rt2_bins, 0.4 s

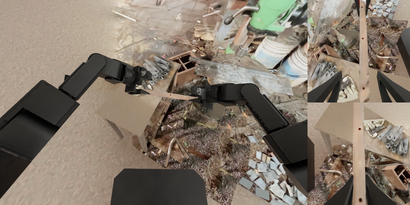R 557 -140 216, 36 60 -72, 93 -17 32, 20. L 579 56 276, 15 -70 -70, -92 16 -35, 59. Base. Camera 220 23 749, 51 2 -86, 1 -100 -1

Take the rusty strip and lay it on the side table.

0 128 129 130 129 127 129 255 128 128 128 128 128 128 102 128 128 128
